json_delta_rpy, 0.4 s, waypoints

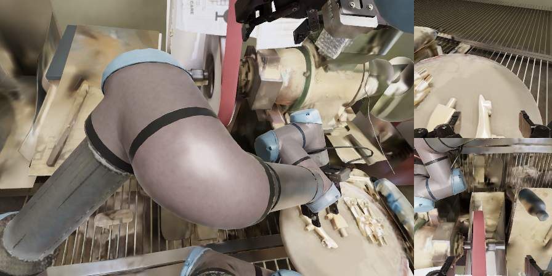R 353 -174 534, 48 2 -87, -3 100 0, 88. L 194 -470 87, -67 -30 -68, -41 91 0, 76. Camera -6 5 722, 60 -20 -77, -12 -98 15

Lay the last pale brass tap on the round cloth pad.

{"done": true}
